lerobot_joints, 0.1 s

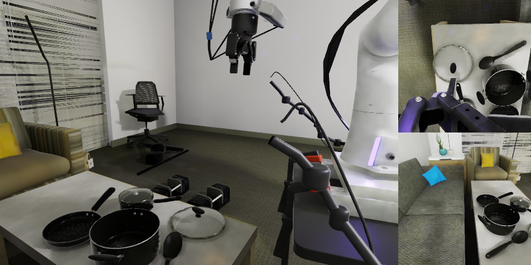R joints -2 -33 3 -156 6 127 10, 362 21 599, 3 5 -100, 25 97 6, 87. Camera 212 778 596, 34 -91 -22, -94 -35 0
{"j1.pos": -1.9, "j2.pos": -32.5, "j3.pos": 3.4, "j4.pos": -156.4, "j5.pos": 6.3, "j6.pos": 126.5, "j7.pos": 9.8, "grip.pos": 99}

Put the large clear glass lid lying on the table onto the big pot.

{"j1.pos": -4.6, "j2.pos": -12.7, "j3.pos": 2.2, "j4.pos": -152.5, "j5.pos": 3.9, "j6.pos": 141.2, "j7.pos": 7.9, "grip.pos": 90}
